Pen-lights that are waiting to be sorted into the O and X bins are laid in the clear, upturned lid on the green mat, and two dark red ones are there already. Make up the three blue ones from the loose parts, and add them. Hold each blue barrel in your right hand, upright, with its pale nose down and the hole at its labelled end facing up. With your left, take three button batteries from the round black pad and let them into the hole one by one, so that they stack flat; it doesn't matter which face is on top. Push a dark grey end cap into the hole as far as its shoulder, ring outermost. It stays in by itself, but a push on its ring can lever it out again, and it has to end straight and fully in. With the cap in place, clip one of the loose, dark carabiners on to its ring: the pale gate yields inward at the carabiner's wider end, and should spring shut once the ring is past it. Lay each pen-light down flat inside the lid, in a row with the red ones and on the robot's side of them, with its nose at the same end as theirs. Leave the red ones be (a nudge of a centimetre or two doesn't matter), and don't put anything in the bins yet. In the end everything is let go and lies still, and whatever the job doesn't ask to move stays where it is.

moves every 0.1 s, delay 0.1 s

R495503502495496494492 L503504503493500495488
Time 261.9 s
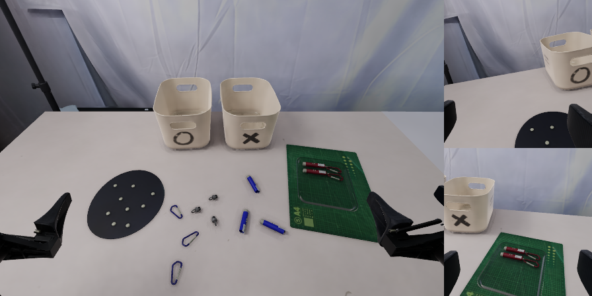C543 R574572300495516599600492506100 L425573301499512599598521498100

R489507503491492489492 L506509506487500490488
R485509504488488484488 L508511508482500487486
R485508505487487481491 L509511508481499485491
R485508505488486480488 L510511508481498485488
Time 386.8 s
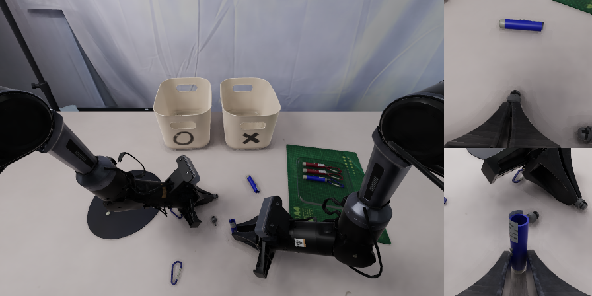C543 R509620308417548530534499594012 L494626333574558533541498409003

R502504498 L499490498
R502504498 L500477497499498502498
R502504498 L499476497495491503498
R502504498 L500478497493484503498
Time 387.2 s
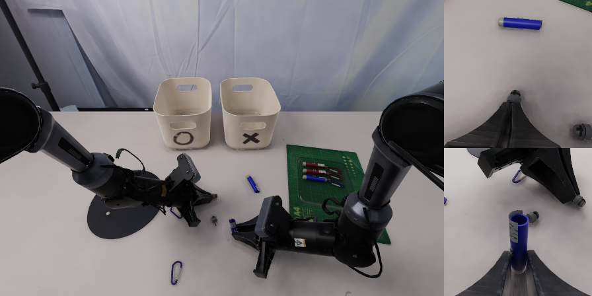C543 R509620308417548530534499594012 L494623332572562532542498409003

R502504498 L499485496491479503498
R502504498 L497488496490476503498
R502504498 L496488497489475502498
R502504498 L495487497489475501498
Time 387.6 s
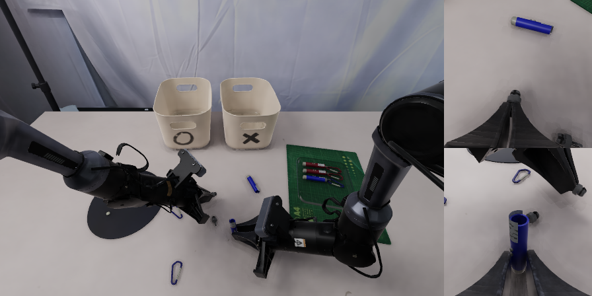C543 R509620308417548530534499594012 L493620330559570540560494420003

R502504498 L495488497489475499498
R502504498 L496488497489475498498
R502504498 L498487497489475497498
R502504498 L499486498489475496498
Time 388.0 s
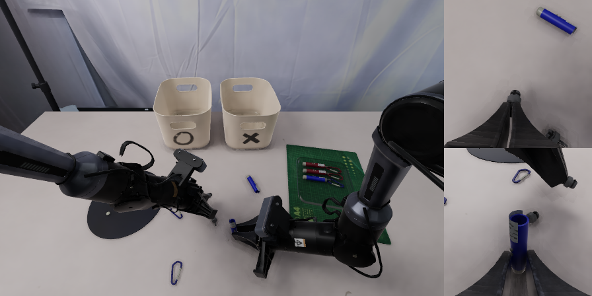C543 R509620308417548530534499594012 L490618327545578544580488441002

R502504498 L500485499489475495498
R502504498 L500486499489476494498
R502504498 L500487499489476494498
R502504498 L501487499488477494498
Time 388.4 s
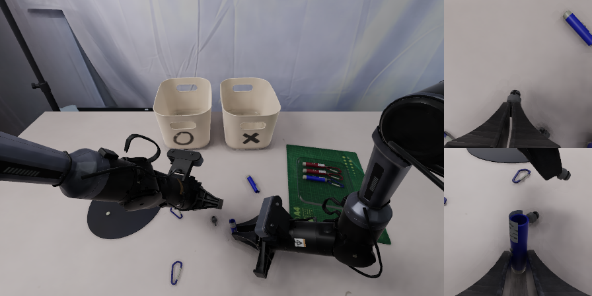C543 R509620308417548530534499594012 L489616325533584544592481467002

R502504498 L501487498488477494498
R502504498 L502487497488478494498
R502504498 L502487497488478493498
R502504498 L502487498488477493498
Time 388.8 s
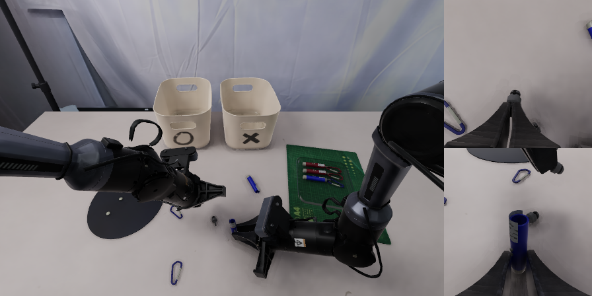C543 R509620308417548530534499594012 L488614322524589539597477494002

R502504498 L502488498488477492498
R502504498 L502488498488478493498
R502504498 L502488498487478493498
R502504498 L502488499487478493498
